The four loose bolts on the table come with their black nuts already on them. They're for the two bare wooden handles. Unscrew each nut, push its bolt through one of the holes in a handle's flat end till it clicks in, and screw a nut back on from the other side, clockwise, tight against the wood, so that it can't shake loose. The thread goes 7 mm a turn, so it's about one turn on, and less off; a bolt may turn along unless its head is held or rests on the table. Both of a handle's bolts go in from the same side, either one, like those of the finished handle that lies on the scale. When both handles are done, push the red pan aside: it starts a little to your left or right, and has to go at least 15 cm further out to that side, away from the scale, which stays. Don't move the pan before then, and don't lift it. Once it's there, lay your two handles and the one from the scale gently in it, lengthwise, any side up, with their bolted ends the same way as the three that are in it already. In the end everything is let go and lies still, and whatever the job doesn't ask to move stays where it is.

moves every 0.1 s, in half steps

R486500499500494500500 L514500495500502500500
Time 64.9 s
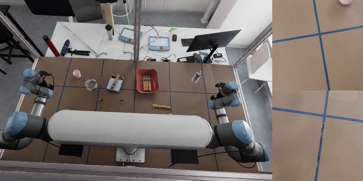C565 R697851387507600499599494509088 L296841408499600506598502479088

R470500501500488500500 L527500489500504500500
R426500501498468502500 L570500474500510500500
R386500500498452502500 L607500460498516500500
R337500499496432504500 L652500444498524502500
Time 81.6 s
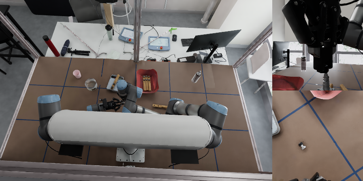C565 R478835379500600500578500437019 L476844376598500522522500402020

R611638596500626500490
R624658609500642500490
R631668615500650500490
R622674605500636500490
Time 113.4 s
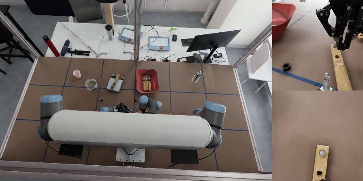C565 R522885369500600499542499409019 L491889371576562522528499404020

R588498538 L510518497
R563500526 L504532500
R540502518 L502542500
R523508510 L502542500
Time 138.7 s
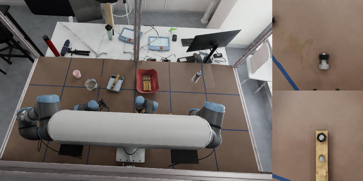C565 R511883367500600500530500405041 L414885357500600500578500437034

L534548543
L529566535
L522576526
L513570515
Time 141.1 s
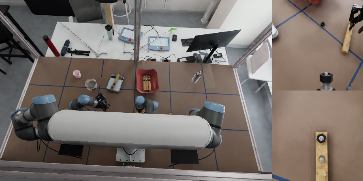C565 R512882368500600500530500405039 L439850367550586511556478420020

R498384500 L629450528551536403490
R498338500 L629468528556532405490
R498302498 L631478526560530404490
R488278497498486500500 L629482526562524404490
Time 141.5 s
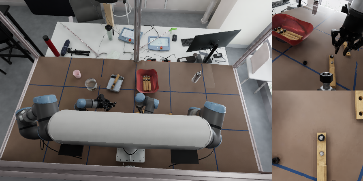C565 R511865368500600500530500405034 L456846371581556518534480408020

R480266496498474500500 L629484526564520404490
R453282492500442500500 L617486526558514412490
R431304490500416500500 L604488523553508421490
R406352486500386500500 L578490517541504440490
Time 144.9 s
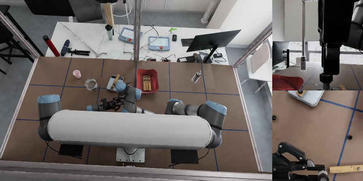C565 R474833375500600500597500524034 L476844375598500522522500402020

R503526508
R505522506
R504516504
R502510504
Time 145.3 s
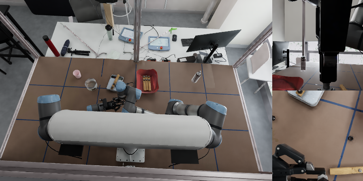C565 R474836376500600500597500524034 L476844375598500522522500402020

R502508502
R502506502500500500466
R502504502500498500466
R502502500500484500466
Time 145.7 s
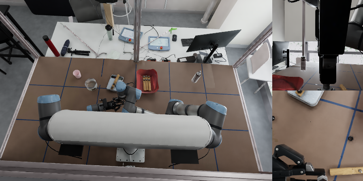C565 R475836376500600500597500524030 L476844376598500522522500402020

R502500500500468500490
R502498500500436500476
R500498500500410500482
R500498500500384500482
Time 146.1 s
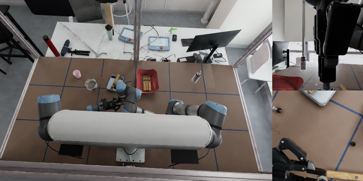C565 R475837376500600500589500545019 L476844376598500522522500402020

R500496500500366500482
R500496500500354500490
R500496500500348500490
R500496500500346500490
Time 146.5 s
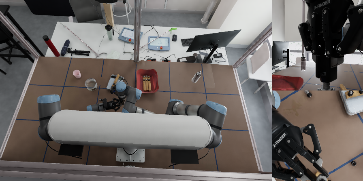C565 R475837376500600500549500587019 L476844376598500522522500402020

R500496500500344500490
R502496500500344500490
R502496500500342500490
R502496500500342500490
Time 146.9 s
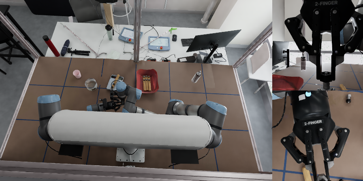C565 R475836376500600500485500599019 L476844376598500522522500402020

R502496500500342500490
R502496500500344500490
R502496500500344500490
R502496500500344500490
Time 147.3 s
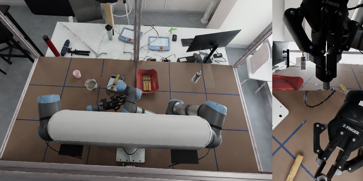C565 R475836376500600501427500568019 L476844376598500522522500402020

R502496500500344498490
R502496500500344498490
R502496500500344498490
R502494500500342498490
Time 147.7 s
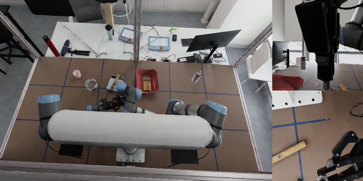C565 R475836376500600500400500509019 L476844376598500522522500402020

R500492500500342500490
R500484502500342500490
R500478502500344500490
R500470502500344500490
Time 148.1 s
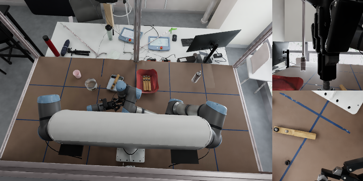C565 R475835376500600500416500446019 L476843375598500521521500402020

R500462502500344500490
R500460502500344500490 L500504500
R500460502500342500490 L500506500
R512466497500344500490 L508528497497500512490
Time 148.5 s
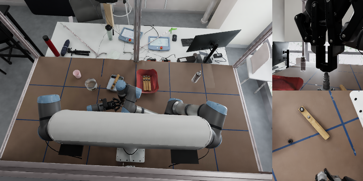C565 R475832376500600500467500406019 L476844375598500521521500402020

R524472494500346500490 L516552497494498523490
R565490482500364500490 L531598491488496545490
R602508469500382500490 L545636486482494564490
R649550456500416500490 L554670481477492580490
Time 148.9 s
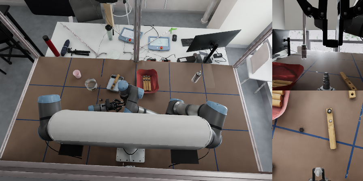C565 R481830374500600500525499403019 L480854375596517523523499403020

R682586443500444500490 L560694478476490591490
R678630444500466500490 L554696479478490584490
R664662445500482502490 L547690482481490576490
R619682459500490502490 L533652485487492553490
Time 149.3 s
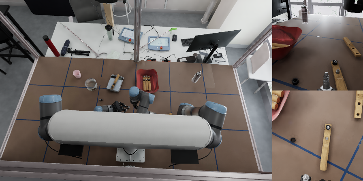C565 R502845368501600500542499409019 L486877373583551524528499404020

R582694472 L521618490491494537490
R547698482 L512578495496496520490
R525700490 L506548497497498512490
R514676495 L504526498
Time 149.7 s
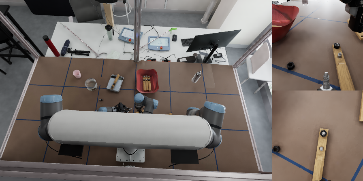C565 R509869365500600500544500410019 L488888372576561524530500404020

R506650495 L502512498
R504606498 L502506498
R502568498
R500538498
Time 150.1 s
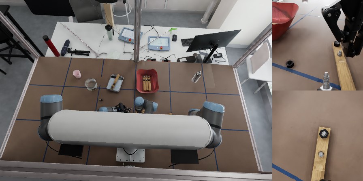C565 R510883365500600500544500410019 L488889372575562523530500405020

R498520498
R498508500
hold
hold
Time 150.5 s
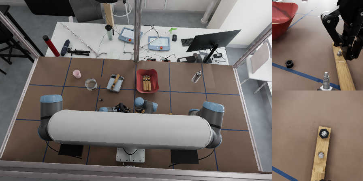C565 R510885365500600500544500410019 L489889372575562523530500405020

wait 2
R515498509 L510498497
R534498519 L521496492
R553498529 L523498490
R568498538 L519500492
R557498533 L514508495
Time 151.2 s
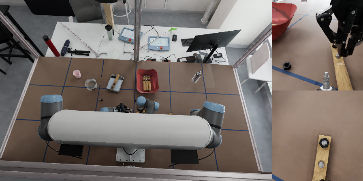C565 R515885368500600500544500410019 L491889371575562523530500405020

R545498526 L508518497
R528502516 L504530498
R515506511 L502540498
R509516505 L502540498
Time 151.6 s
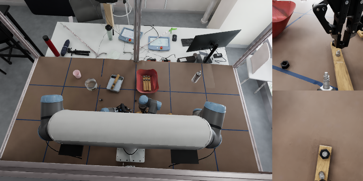C565 R519886370500600500544500410019 L491892371575562523530500405020

R504526504 L502538500
R504532504 L500530500
R502534502 L500520500
R502532500 L500512500
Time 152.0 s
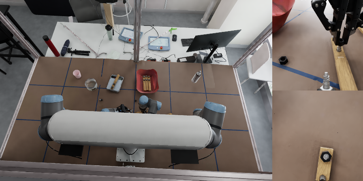C565 R520889370500600500544500410019 L491896371575562523530500405020

R502528500 L500506500
R502524500500504500490
R504520498500508500490
R504516498500536500490
